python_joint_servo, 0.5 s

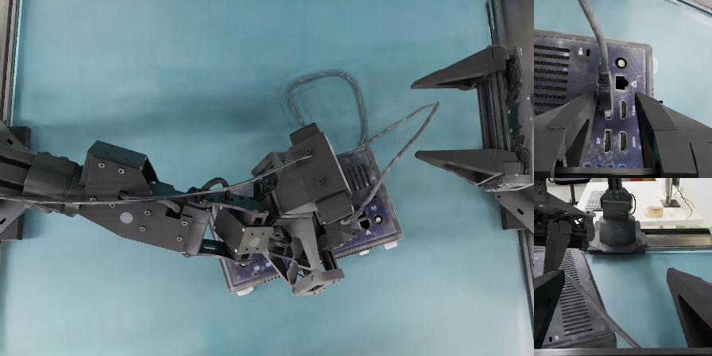R joints 0 -55 69 -1 -14 -1, 2 -181 303, 1 100 2, 100 -1 1, 71. L joints -15 13 0 30 32 -56, -97 -97 233, 8 -77 -63, -93 -28 23, 27. Camera -167 -1 808, 21 -1 -98, -2 -100 0
right.servo_j([-0.006, -0.962, 1.204, -0.020, -0.244, -0.017])
right.gripper.move(0.071)
left.servo_j([-0.270, 0.224, 0.003, 0.519, 0.562, -0.985])
left.gripper.move(0.027)

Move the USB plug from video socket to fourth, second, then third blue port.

left.servo_j([-0.257, 0.237, 0.004, 0.520, 0.559, -0.988])
